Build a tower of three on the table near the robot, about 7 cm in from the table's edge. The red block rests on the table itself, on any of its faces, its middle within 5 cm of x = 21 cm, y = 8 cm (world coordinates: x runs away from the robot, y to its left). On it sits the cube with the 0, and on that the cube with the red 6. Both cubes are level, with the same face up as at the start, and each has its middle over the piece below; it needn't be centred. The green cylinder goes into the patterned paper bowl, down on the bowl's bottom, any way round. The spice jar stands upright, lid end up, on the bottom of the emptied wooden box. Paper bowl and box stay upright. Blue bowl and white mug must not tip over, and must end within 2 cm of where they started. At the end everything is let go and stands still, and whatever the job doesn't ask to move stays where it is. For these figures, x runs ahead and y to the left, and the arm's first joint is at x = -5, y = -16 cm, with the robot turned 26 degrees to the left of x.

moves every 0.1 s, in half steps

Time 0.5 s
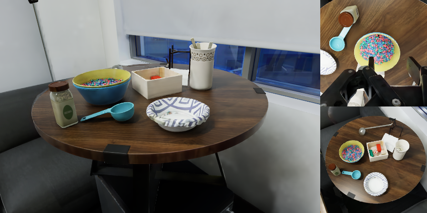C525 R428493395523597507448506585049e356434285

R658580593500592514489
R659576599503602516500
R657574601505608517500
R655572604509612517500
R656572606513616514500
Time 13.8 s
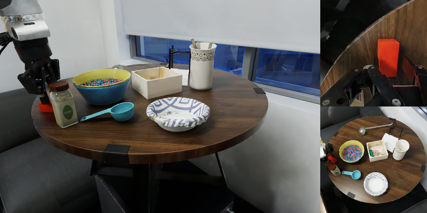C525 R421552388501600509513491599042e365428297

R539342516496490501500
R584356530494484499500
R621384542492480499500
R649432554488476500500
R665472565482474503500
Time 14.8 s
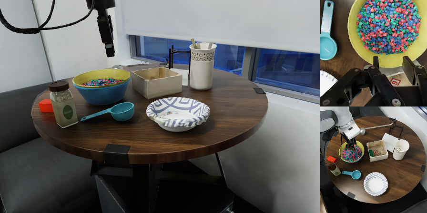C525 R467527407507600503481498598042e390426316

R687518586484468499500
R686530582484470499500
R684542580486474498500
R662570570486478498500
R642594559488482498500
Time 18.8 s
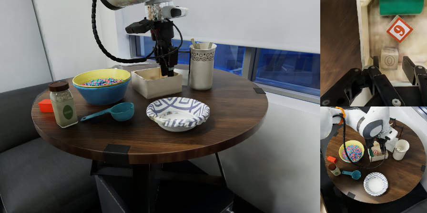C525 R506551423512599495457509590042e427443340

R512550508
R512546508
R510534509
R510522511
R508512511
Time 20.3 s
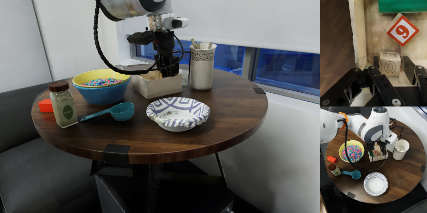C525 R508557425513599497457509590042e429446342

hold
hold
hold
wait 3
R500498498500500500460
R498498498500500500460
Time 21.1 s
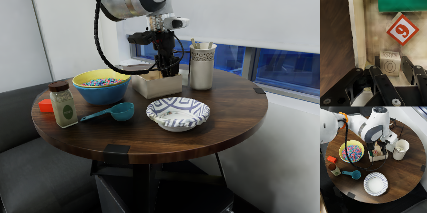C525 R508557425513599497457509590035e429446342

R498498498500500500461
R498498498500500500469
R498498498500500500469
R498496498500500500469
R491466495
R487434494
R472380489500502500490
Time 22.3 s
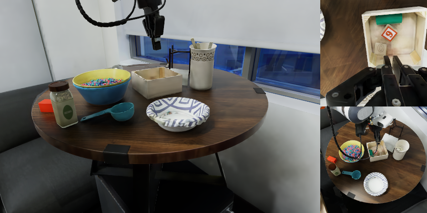C525 R495524421514599495465509593005e413433332

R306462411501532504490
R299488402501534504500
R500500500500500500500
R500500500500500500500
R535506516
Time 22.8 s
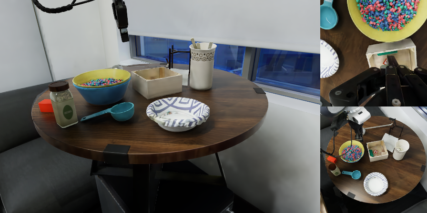C525 R475518414514599494475510596000e398427322

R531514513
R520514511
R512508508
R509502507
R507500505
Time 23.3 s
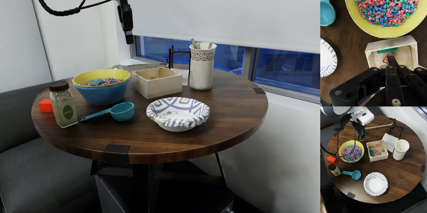C525 R478520415513599493476510597000e400427324

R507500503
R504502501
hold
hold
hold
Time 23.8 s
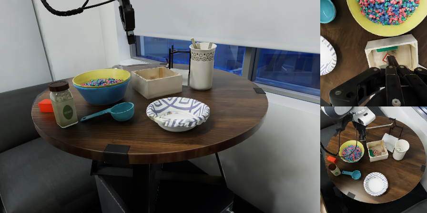C525 R479520415513599493474510596000e401428325

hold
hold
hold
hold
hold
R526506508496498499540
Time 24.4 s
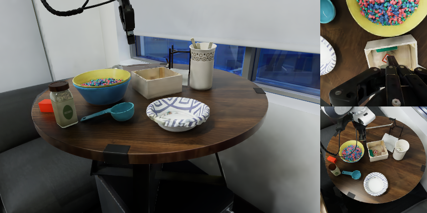C525 R479520415513599493474510596002e402428325

R552514518491496497540
R590530529483490493540
R616548539474484490531
R623578544467482487522
R617604547463480486513
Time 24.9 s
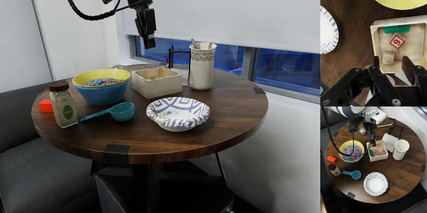C525 R495526418521596483467523592042e413434334

R586618540467482487500
R559620535472486489500
R532596523480492491500
R517572515488496492500
R510536511495500493500
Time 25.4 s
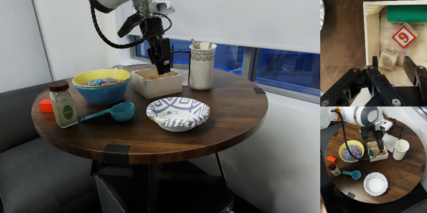C525 R504547422526592471460538583044e425445346

R508512509499502492500
R506498509501504492500
R506494509503504491500
R503496508501504492500
R501498506501504494500
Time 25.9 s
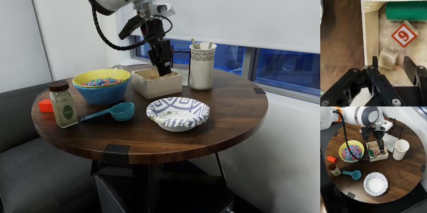C525 R505548422527592470461538583044e426446347

R501500506501502494500
R501500504
hold
hold
R499502496
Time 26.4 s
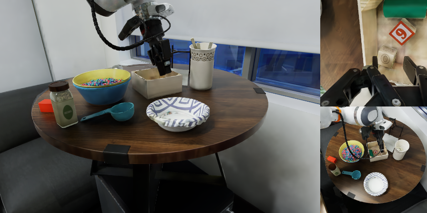C525 R505548423529591471462539584044e425446348

R499502496
R497502496
R495502497
R495502497
hold
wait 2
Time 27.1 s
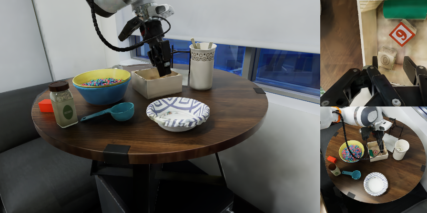C525 R505548423529591471462539584044e425446348

hold
R500496498
hold
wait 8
R504510499
R509520494
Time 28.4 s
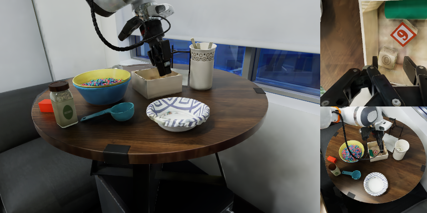C525 R505548423529591471462539584044e425446347

R515530491
R517536491
R515536495
R512536500
R511534502
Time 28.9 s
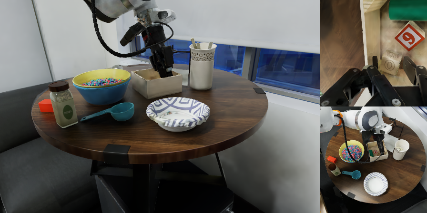C525 R506553420529591471461539584044e426447347

R509530505
R509526505
R509524507
R509522505
R509522505
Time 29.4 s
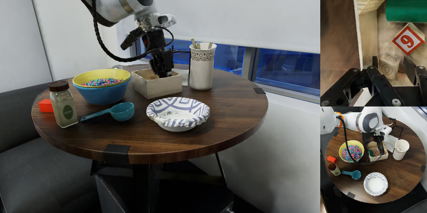C525 R506556421529591471461539584044e427448347

R509518505
R509514505
R509512505
R509510505
R509508505
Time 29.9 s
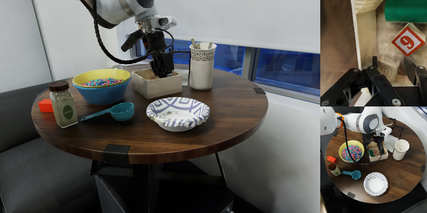C525 R507557420529591471462539584044e427448348

R507506505
R505502505
R505500505
R503498506
hold
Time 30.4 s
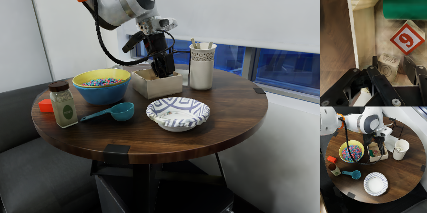C525 R508558421529591471462539584044e428449349

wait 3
R497498496
R497498496
R497498496
R497498496
R497498496
hold
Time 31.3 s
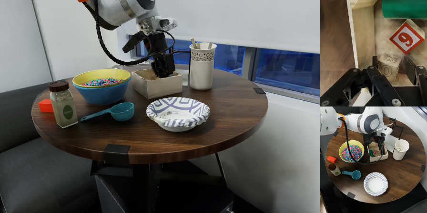C525 R508558421529591471462539584044e428449349

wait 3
R497498505505500505500
R495498507511500506500
R492498512520498511500
R489500516527496516500
R485498517532492519500
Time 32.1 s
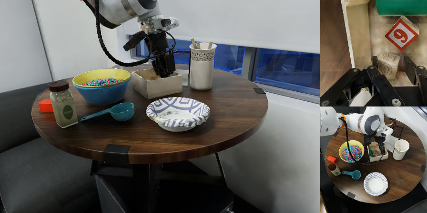C525 R508558424526594477462532587044e429449348

R482498511534490521500
R479496510534490521500
R479496506534492521500
R484494503527494516500
R488494498522494510500
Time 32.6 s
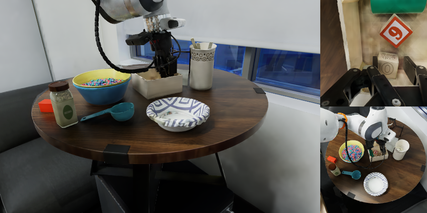C525 R507558426516599493458513590044e430447342

R493496497515494506500
R497498496511494504500
R496498499509496503500
R496496499509496503500
R494496501509496503500
R494496501509496503500
R494496499509496503500
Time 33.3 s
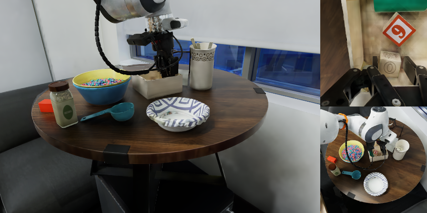C525 R508558426514599496457510590044e431446341

R494496499509496503500
R493496497506496501500
R495496495
R493498497
R494498499
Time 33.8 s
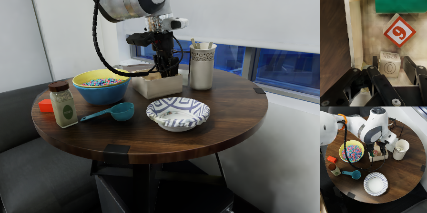C525 R507558425514599499455507589044e430445340

hold
hold
hold
R504502501
R504502501
R504502501
R504502501
R504502501
R504502501
R504502501
R502502502
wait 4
R502502502500500500460
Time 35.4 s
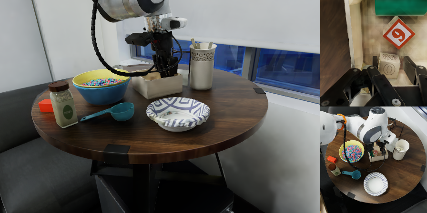C525 R506557425514599499455507589042e430445339

R502502502500500500460
R503500504500500500460
R503500504500500500468
R503498504500500500469
R500498502500500500469
R494466499
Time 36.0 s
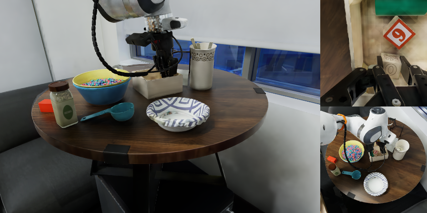C525 R507557425514599500455507589031e429444339

R488436498
R472382491500502500490
R454336481498504502490
R418320461496510503490
R387324446494514501490
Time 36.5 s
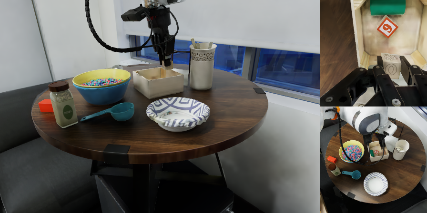C525 R503537426514599501458504591031e422438335

R351368424494522501490
R324410408494528501490
R305456393494534501490
R298482384494538499490
R297498378494542499490
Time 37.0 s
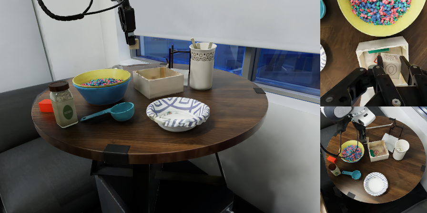C525 R474521417511599500472504596031e398427323

R300502375493544497490
R302502375493544495490
R307502376493544495490
R313520379495542495490
R320538380495540493490
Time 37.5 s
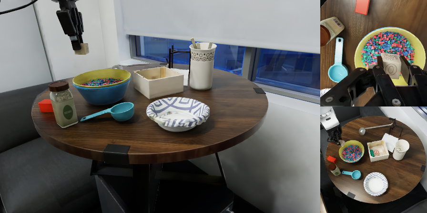C525 R439522402509600495495505600031e373426307

R350580391497538492490
R380616403497534492490
R429628427497528492490
R469630448499522492490
R492604467499516494490
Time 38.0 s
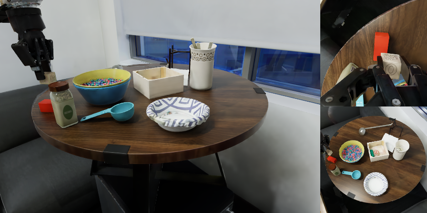C525 R420541391510599493509506599031e361429297

R500582478497512496490
R504556487498510498490
R505538493498508498490
R505528491498508498490
R504524487497506496490
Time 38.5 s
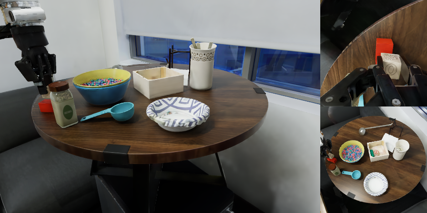C525 R419549390509599493511506599031e364428301

R502520486497506496490
R502516486497506496490
R504512485497506496490
R504510485497506496490
R504510485497506496490
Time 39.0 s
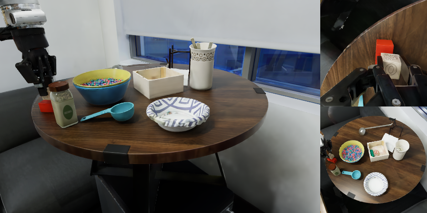C525 R419550390509599493511506599030e364428302

R504510485497506496490
R504508487499506496490
R503504491
R503500495
R501498496
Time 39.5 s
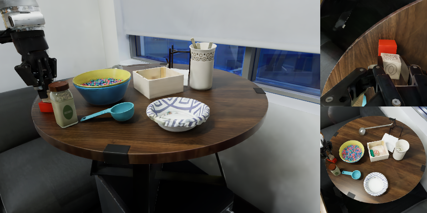C525 R420552389510599492513507599030e364428302

R501498496
hold
hold
hold
hold
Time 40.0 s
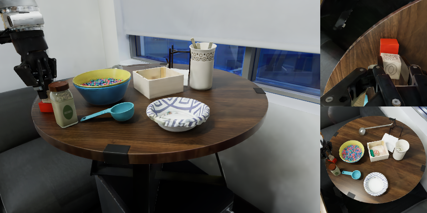C525 R420551388511599492514507599030e363428302

hold
hold
hold
R498500502500500500540
R498500502500500500540
R498498502500500500540
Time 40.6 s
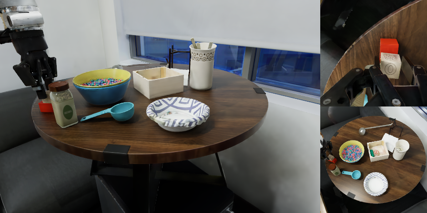C525 R420551388511599492514506599043e363428301

R498498502500500500536
R500488502500500500526
R500480502500500500517
R503444504500498502508
R507410503
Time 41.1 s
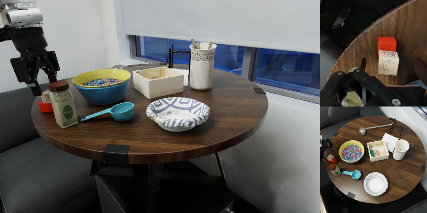C525 R420548389512599493514505599074e362429301

R546388521499486506500
R585382536500476510500
R628410551498466514500
R660444558495460517500
R675482566493456521500
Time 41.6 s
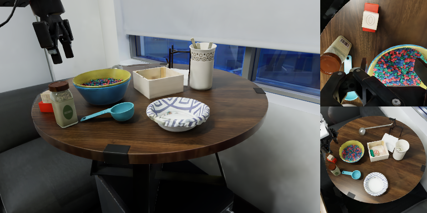C525 R437529397511599499499501600074e367428303

R683508573490452524500
R684520580490450526500
R687522584490450526500
R684530582488452524500
R686536580488454522500
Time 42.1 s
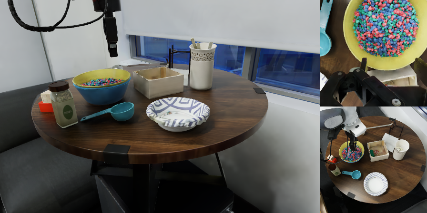C525 R468529410500600500472500596074e396427321

R664564570489460518500
R642590557489464516500
R595602535490474512500
R557600515489480508500
R533568501490486504500
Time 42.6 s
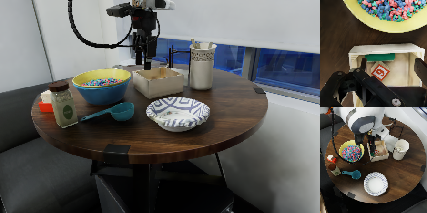C525 R486543420491600497457499590074e419436334

R523536494492490501500
R521514494496492499500
R519506493495492497500
R519508491495494497500
R516512489493494497500
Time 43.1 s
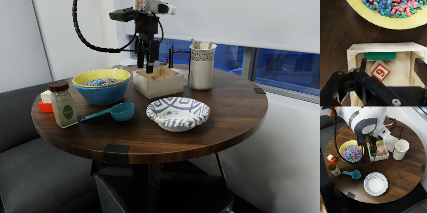C525 R487545420491600496456500590074e421438335

R512512490494494499500
R511512492
R505508495
R504504497
hold
